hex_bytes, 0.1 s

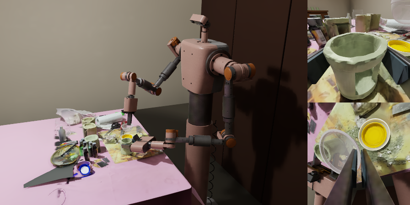R -152 767 1722, -8 94 -32, 26 33 91, 5. L -155 832 1579, -84 21 50, 51 -1 86, 69. Camera 892, 0 34 94, 100 0 0

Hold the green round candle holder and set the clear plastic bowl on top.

7D6700852800800800FE88037F380B80F8048002D4
